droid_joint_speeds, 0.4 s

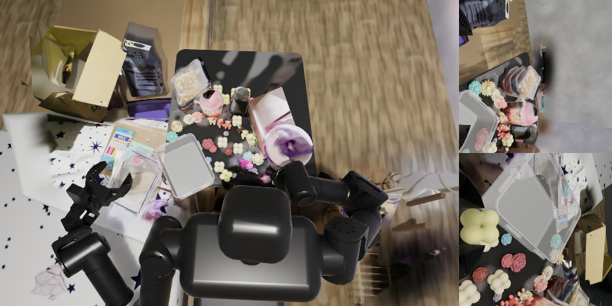R joints -39 -38 58 -150 -84 66 -49, 262 66 116, 43 66 -62, 89 -44 16, 44. L joints 41 10 74 -142 40 37 -61, 264 436 218, 89 -37 -26, -38 -93 1, 94. Camera -1 47 1177, 32 2 -95, 4 -100 -1

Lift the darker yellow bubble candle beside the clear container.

[-0.26, 0.32, 0.26, 0.07, 0.90, -0.13, 0.39, 0.71, 0.00, 0.00, 0.00, 0.00, 0.00, 0.00, 0.00, 0.00]
